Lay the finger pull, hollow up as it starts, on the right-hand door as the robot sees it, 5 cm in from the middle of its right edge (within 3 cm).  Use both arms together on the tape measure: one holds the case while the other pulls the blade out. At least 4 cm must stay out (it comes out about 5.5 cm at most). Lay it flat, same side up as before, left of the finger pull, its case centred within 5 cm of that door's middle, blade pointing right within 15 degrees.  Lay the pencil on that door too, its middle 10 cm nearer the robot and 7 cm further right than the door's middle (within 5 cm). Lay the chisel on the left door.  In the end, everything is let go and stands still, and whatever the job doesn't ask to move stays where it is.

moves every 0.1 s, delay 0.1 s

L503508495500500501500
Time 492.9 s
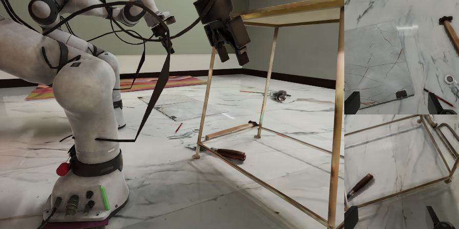C518 R539511383546588512522502402088e390465365 L501510560547587512522502402088e358465510

L506515491499500503500
L513529481499500505500
L520539474498500507500
L528552464497500509495
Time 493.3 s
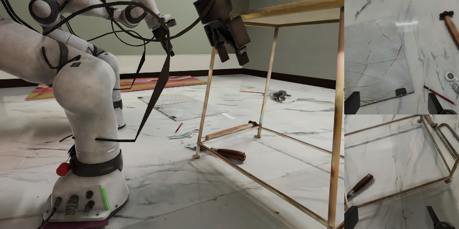C518 R539511383546588512522502402088e390465365 L502515558544589512521503402088e360464510

L532560458496499510495
L535565455496499511494
L536568455495499512500
L536569455495499512500
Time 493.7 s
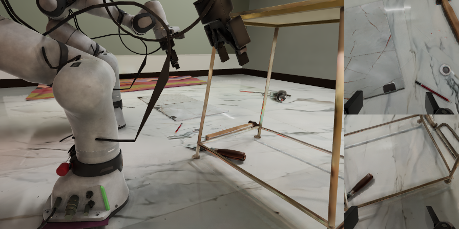C518 R539511383546588512522502402088e390465365 L508532547535593510521503402082e370454513

L537569454495499512500
L538568454495499513495
L540567453495499513495
L542567452495499513494
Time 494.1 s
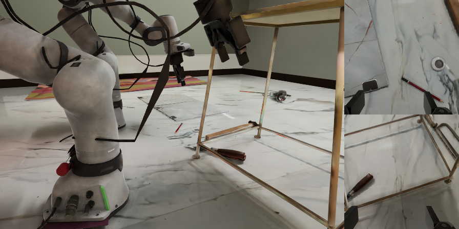C518 R539511383546588512522502402088e390465365 L515553535523597508520503402077e392443517

L543568451494499513500
L542568452494499512500
L541567454495499512500
L538560460496499511500
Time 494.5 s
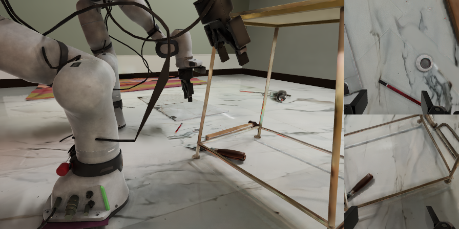C518 R539511383546588512522502402088e390465365 L523572522511599503520501402073e420439521

L535552465497499509500
L530539473498499506495
L525528479498499504495
L518515486
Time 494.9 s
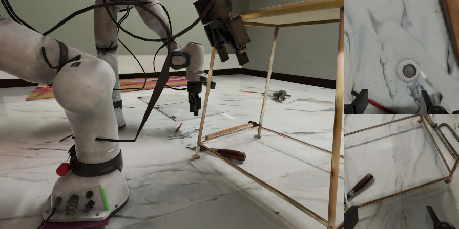C518 R539511383546588512522502402088e390465365 L530587513501600500520500402070e442442524

L514506491
L510500495
L508498496
L507497496
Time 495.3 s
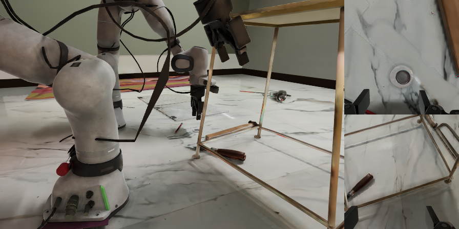C518 R539511383546588512522502402088e390465365 L532591511499600499520499402068e448444525

L506498496
L505498497
L503499497
L502500499
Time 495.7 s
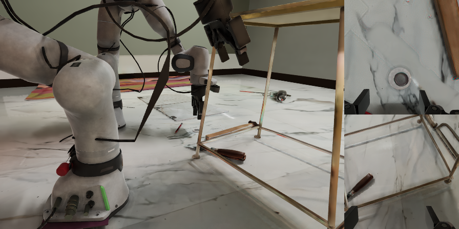C518 R539511383546588512522502402088e390465365 L534590510500600499521499402068e448444525

hold
hold
hold
hold
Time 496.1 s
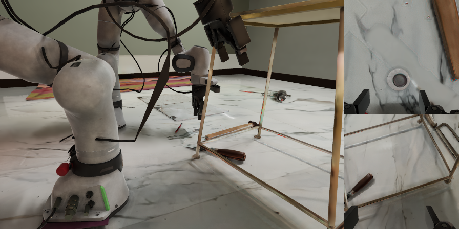C518 R539511383546588512522502402088e390465365 L534590510500600500521499402068e449445525

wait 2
L499512500
L499523499
L499535498
L500543497
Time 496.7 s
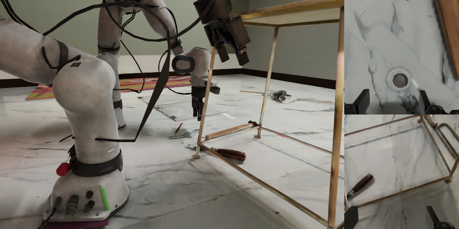C518 R539511383546588512522502402088e390465365 L534593510499600500521500402068e451446525

L501541498
L502535498
L504525499
L505518499
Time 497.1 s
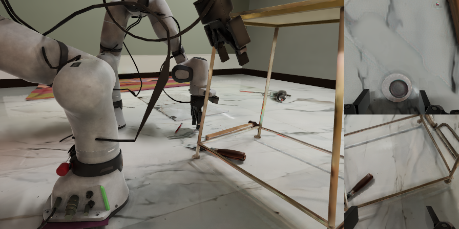C518 R539511383546588512522502402088e390465365 L532604509498600500521500402068e459450527

L505510500
L504505500
L504502500
L504500500
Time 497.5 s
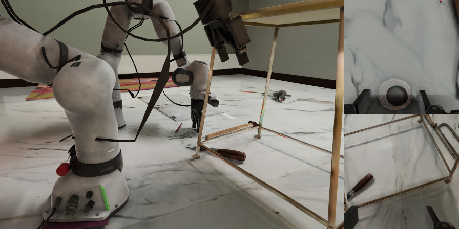C518 R539511383546588512522502402088e390465365 L533608509498600500521500402068e462452527

L503500501
L502500501
hold
hold
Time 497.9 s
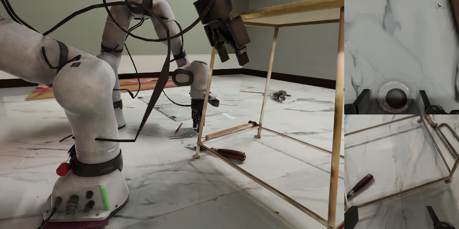C518 R539511383546588512522502402088e390465365 L534608509500600500521500402068e462452526

hold
hold
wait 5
L499500500500500500460
L499500500500500500460
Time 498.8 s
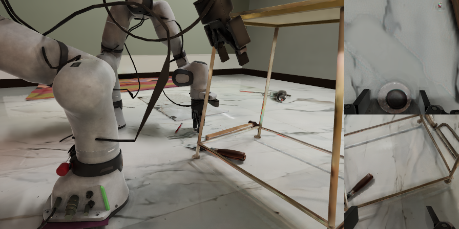C518 R539511383546588512522502402088e390465365 L534608509500600500521500402066e463452526

L499500500501500500460
L499500500501500500460
L499500500500500500460
L499500499500500500460
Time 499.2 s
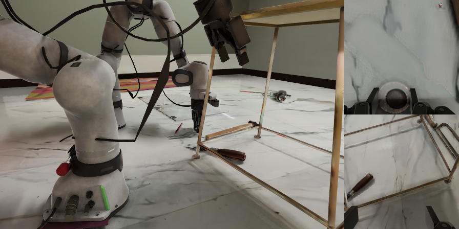C518 R539511383546588512522502402088e390465365 L534608509500600500521500402044e463452526

L499500500500499500460
hold
hold
hold
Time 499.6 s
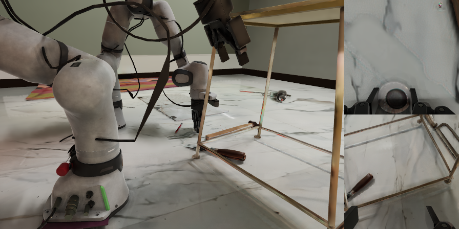C518 R539511383546588512522502402088e390465365 L534608509500600500521500402044e462452526

hold
L499490500
L499481500
L499462502
L499444503
L500431519
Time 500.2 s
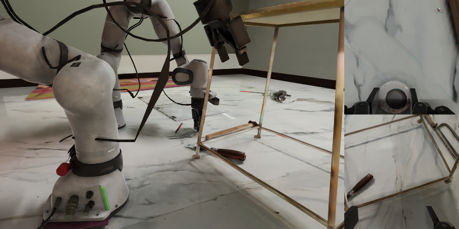C518 R539511383546588512522502402088e390465365 L534604509501600500522500403044e459451526

L500425534
L502443557
L502463572
L503482580499502502490
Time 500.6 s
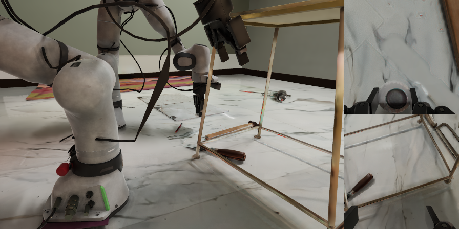C518 R539511383546588512522502402088e390465365 L537586519502600501523501403044e447444527

L505494582498502503490
L508498580498502503490
L514498578498503503490
L517500578497503503490
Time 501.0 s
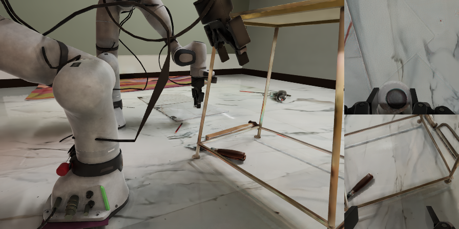C518 R539511383546588512522502402088e390465365 L538584546502600503523502403044e445444532

L519502578497503503490
L519513575497502503490
L519522570497502502490
L517536548496502502490
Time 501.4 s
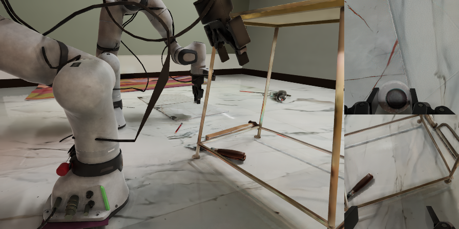C518 R539511383546588512522502402088e390465365 L541585570502600503523503403044e450447539

L515546528496503502490
L514546511497503501490
L514542503497503500490
L513530502498502500490
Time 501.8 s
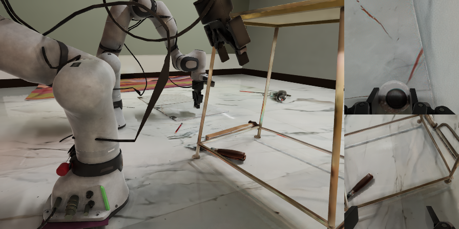C518 R539511383546588512522502402088e390465365 L541597579500600502523502403044e459453545

L512520503
L512512503
L511509504
L510506504
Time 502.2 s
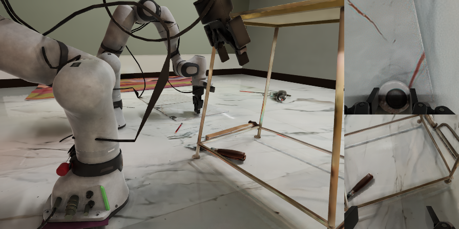C518 R539511383546588512522502402088e390465365 L542604579499600501523501403044e464457547

L509504504
L508502504
L508501504
L507500503
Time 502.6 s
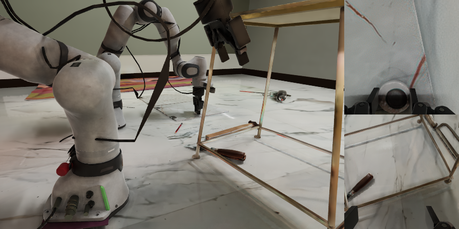C518 R539511383546588512522502402088e390465365 L543605579500600501522501403044e465458548

L505501501
L502501500
hold
L498499499
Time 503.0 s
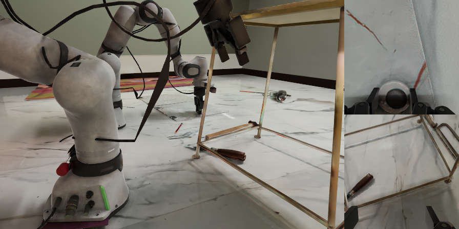C518 R539511383546588512522502402088e390465365 L545605580500600501521501402044e466458548

L498499499
L497498499
L498498499
L498498499
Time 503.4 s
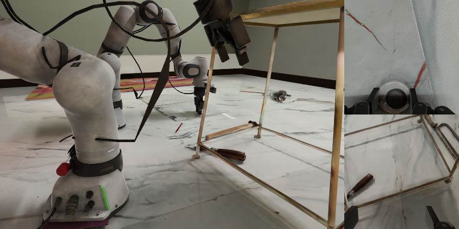C518 R539511383546588512522502402088e390465365 L545606580500600500521500402044e466459548

L499498499
L499498499
L499498499
L499498499500500500517
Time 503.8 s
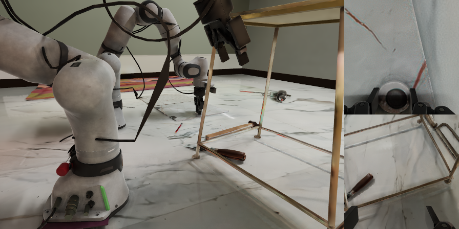C518 R539511383546588512522502402088e390465365 L545606580500600500521500402044e466459548

L499498500500500500517
L499498500500500500517
L499498500500500500509
hold
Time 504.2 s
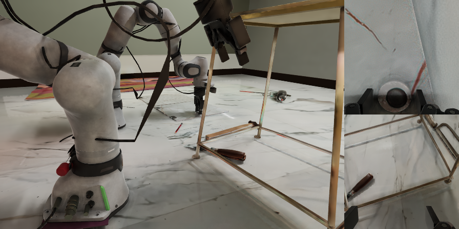C518 R539511383546588512522502402088e390465365 L545605580500600500521500402061e466459548

hold
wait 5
L499492499
L499483499
L497465495500499500500
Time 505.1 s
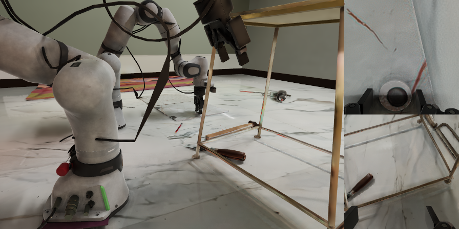C518 R539511383546588512522502402088e390465365 L545604580499600500521500402060e465458548

L496451492500497499500
L486446474500488499500
L475446458500480499500
L464460440500472500491
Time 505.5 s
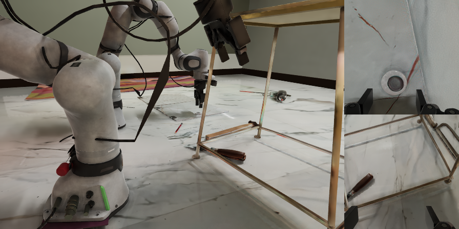C518 R539511383546588512522502402088e390465365 L544592577500600500526500404060e458452544

L457473429500468500491
L454486424501465500489
L452494425501463500495
L454497427501462498491
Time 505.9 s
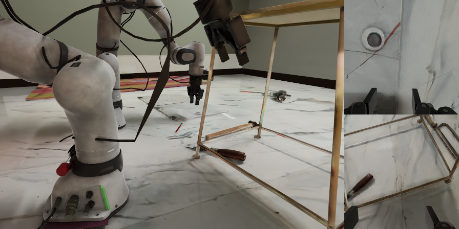C518 R539511383546588512522502402088e390465365 L533584557498600499554500416048e445444534

L457498429502462497495
L460498431502463496492
L463497433502464496500
L469497441502468496494
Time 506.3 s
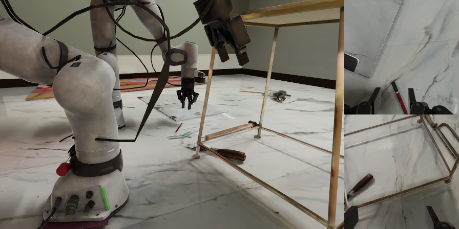C518 R539511383546588512522502402088e390465365 L519585535496600499580503441038e435440527

L474497449502471495500
L482497463502477495500
L488497473501482495500
L496497484501489495500
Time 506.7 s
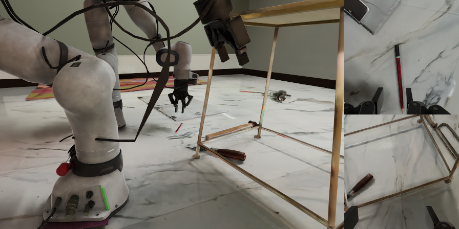C518 R539511383546588512522502402088e390465365 L510585520496600500593504464033e426439522

L502497491501493496500
L505497495500496496500
L506498496500497496500
L506498496500497496500
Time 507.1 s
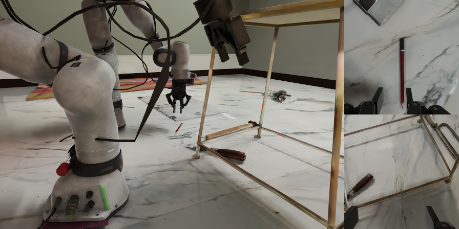C518 R539511383546588512522502402088e390465365 L508585518496600500595503469033e424439521

L506498496500497496500
L505498496500498497500
L503499497
L502499499
